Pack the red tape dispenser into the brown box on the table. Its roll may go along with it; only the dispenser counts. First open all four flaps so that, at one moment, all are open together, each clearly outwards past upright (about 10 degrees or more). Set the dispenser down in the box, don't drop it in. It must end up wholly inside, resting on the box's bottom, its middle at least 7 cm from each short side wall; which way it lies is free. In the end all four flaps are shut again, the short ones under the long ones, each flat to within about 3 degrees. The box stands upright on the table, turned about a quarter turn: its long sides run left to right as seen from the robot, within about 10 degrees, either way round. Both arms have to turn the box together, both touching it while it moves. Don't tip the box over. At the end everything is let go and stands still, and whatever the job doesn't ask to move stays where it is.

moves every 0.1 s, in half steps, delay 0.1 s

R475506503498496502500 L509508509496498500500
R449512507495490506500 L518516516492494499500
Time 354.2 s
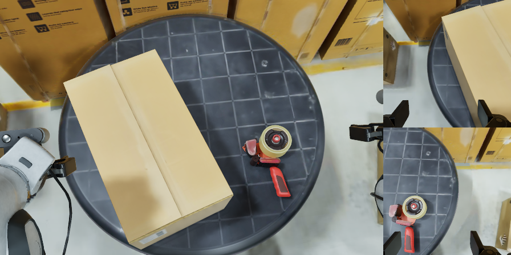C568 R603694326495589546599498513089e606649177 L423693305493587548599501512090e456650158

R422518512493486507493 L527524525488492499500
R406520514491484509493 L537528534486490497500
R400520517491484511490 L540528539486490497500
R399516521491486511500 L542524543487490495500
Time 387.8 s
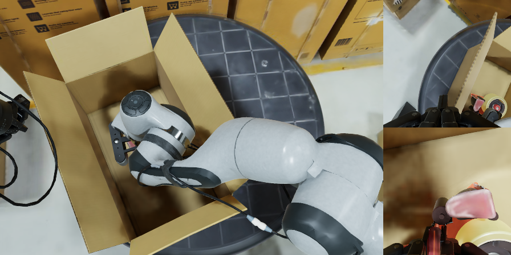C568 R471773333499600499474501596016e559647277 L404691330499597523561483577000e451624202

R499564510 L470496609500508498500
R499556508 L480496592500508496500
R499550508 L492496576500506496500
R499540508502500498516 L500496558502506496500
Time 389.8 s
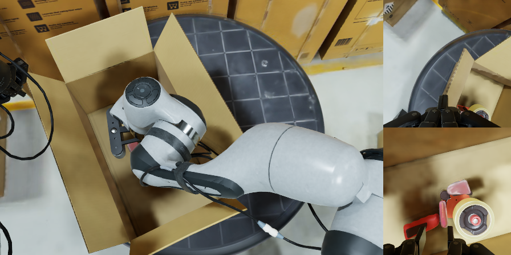C568 R473743329491600503482495598032e572633264 L402691347500597523564482575000e445622219

R541486460493514509500 L502498496
R546482461493514507500 L502498496
R550480461493514507500 L502498496
R555474458491514507500 L502498496
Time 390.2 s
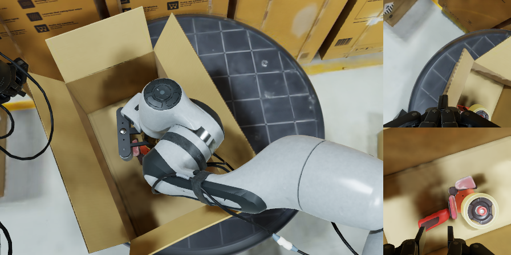C568 R478734323486599502489496599032e579628256 L402691347500597523564482575000e445622219

R546488469493512505500 L502498496
R548482465491510505500 L502498496
R550478461491510505500 L502498496
R557470458489512505500 L502498496
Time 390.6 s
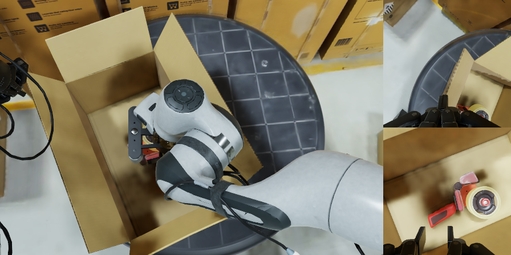C568 R484725318481598502496497600032e588624246 L402691347500597523564482575000e445622219

R548482467492508503500 L502498496
R550476467492508503500
R552474465491508505500
R556466464489510505500
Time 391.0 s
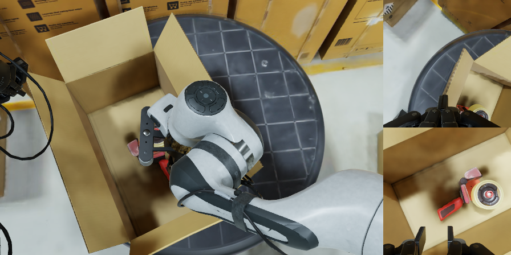C568 R490718313478598501501499600032e594623238 L402691347500597523564482575000e445622219

R547478473492508503500 L502502496
R549474473491508505500 L502504496
R545474473491508505500 L500504496
R545474473491508505500 L500504496
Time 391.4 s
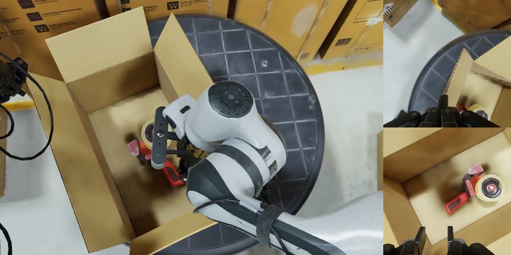C568 R497709307475597500506501600032e602623228 L402691347500597523564482575000e445622219

R541478476491508505500
R530490485492506503500
R525498489492506501500
R521502492492506501500
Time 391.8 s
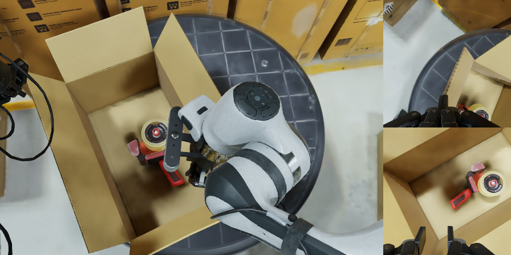C568 R502703304472596500508502600032e607624222 L402691346500597523564482575000e445622218

R517504494492506501500
R515504496492506501500
R515504496494506501500
R512504497494504501500
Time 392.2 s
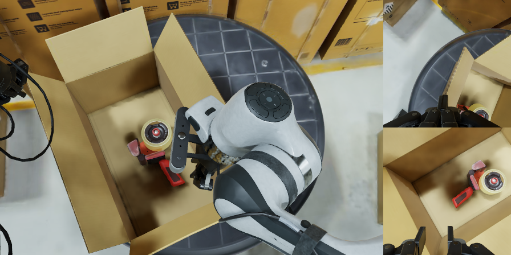C568 R503701302471596500510503599032e609624220 L402691346500597523564482575000e445622218

R512506497494504501500
R512506497492504499500
R510510499492504499500
R506512503492504499500
